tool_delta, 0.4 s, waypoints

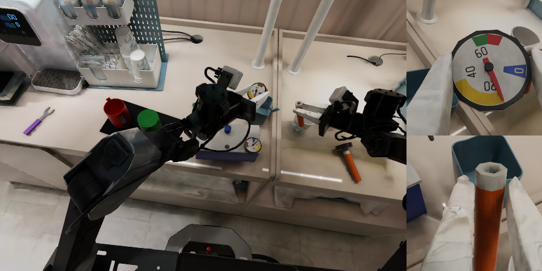R 280 578 386, -72 36 59, 61 -8 79, 19. L 135 498 380, 74 19 65, 67 -33 -67, 50. Camera 762, 0 89 45, 100 0 0

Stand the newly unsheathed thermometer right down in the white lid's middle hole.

R478639416461529515481 L457482401540490527459
